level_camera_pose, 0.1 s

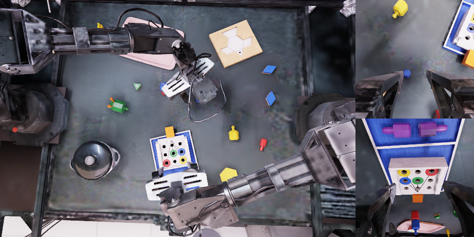R -8 637 -46, -4 97 26, -98 1 -18, 68. L 53 638 164, 29 87 -39, -80 0 -60, 37. Camera 708, 0 99 15, 100 0 0
R498659239496597526402501482068 L513660291529587461420500440037

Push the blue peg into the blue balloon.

L514660295531587462422500438037
